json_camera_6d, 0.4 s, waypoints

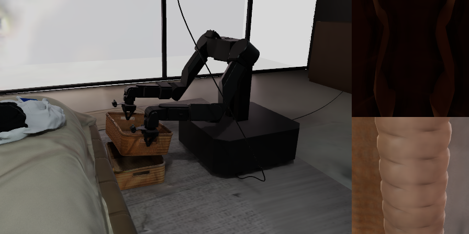R -299 7 1922, -12 97 22, -43 -25 87, 8. L -145 140 1603, -15 93 33, -42 -37 83, 9. Base. Camera 941, 0 -94 -34
{"right": {"position": [-0.299, 0.007, 1.922], "rotation": [-0.894, -0.005, -0.449, -0.433, -0.249, 0.866], "gripper": 0.008}, "left": {"position": [-0.145, 0.140, 1.603], "rotation": [-0.897, 0.014, -0.441, -0.415, -0.366, 0.833], "gripper": 0.009}, "base": [0.000, 0.000, 0.000]}

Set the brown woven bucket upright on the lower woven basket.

{"right": {"position": [-0.306, 0.027, 1.926], "rotation": [-0.902, 0.078, -0.426, -0.431, -0.242, 0.869], "gripper": 0.000}, "left": {"position": [-0.148, 0.158, 1.608], "rotation": [-0.902, 0.095, -0.420, -0.424, -0.364, 0.829], "gripper": 0.000}, "base": [0.000, 0.000, -0.001]}
